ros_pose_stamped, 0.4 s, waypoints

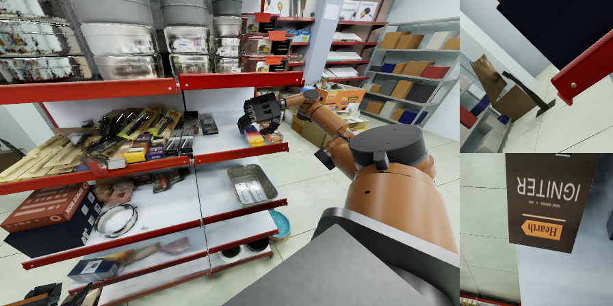R 697 -506 54, 40 -22 -89, -74 -65 -17, 84, tips -95 -66 155, -128 -154 153, -103 -173 150, -37 -90 42, -19 -109 35. L 576 519 -344, 86 33 -38, 31 -94 -10, 151, tips -95 46 167, -183 208 114, -159 232 111, -37 91 42, -19 109 34. Base. Head -29 34. Camera 82 -26 426, 73 -39 -56, -48 -88 0
right_pose: {position: {x: 0.6969, y: -0.5063, z: 0.0536}, orientation: {x: 0.877, y: -0.420, z: 0.232, w: 0.012}}
right_gripper: {position: 0.0838}
right_thumb: {thumb_x: -0.0948, thumb_y: -0.0663, thumb_z: 0.1552}
right_index: {index_x: -0.1281, index_y: -0.1543, index_z: 0.1532}
right_middle: {middle_x: -0.1032, middle_y: -0.1732, middle_z: 0.1504}
right_ring: {ring_x: -0.0375, ring_y: -0.0904, ring_z: 0.0418}
right_little: {little_x: -0.0187, little_y: -0.1089, little_z: 0.0350}
left_pose: {position: {x: 0.5757, y: 0.5194, z: -0.3443}, orientation: {x: -0.824, y: -0.105, z: -0.542, w: 0.130}}
left_gripper: {position: 0.1510}
left_thumb: {thumb_x: -0.0950, thumb_y: 0.0461, thumb_z: 0.1668}
left_index: {index_x: -0.1835, index_y: 0.2077, index_z: 0.1144}
left_middle: {middle_x: -0.1594, middle_y: 0.2315, middle_z: 0.1111}
left_ring: {ring_x: -0.0371, ring_y: 0.0907, ring_z: 0.0424}
left_little: {little_x: -0.0186, little_y: 0.1093, little_z: 0.0339}
base: {forward: 0.0000, left: 0.0000, turn_left: 0.000}
head: {pan: -0.498, tilt: 0.600}

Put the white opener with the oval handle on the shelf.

right_pose: {position: {x: 0.6966, y: -0.5071, z: 0.0657}, orientation: {x: 0.874, y: -0.425, z: 0.234, w: -0.011}}
right_gripper: {position: 0.0828}
right_middle: {middle_x: -0.1031, middle_y: -0.1731, middle_z: 0.1504}
right_ring: {ring_x: -0.0375, ring_y: -0.0906, ring_z: 0.0423}
right_little: {little_x: -0.0188, little_y: -0.1091, little_z: 0.0351}
left_pose: {position: {x: 0.5757, y: 0.5193, z: -0.3443}, orientation: {x: -0.824, y: -0.105, z: -0.541, w: 0.130}}
left_thumb: {thumb_x: -0.0942, thumb_y: 0.0460, thumb_z: 0.1668}
left_index: {index_x: -0.1828, index_y: 0.2073, index_z: 0.1152}
left_middle: {middle_x: -0.1593, middle_y: 0.2314, middle_z: 0.1113}
left_ring: {ring_x: -0.0375, ring_y: 0.0909, ring_z: 0.0418}
left_little: {little_x: -0.0187, little_y: 0.1094, little_z: 0.0337}
head: {pan: -0.496, tilt: 0.599}
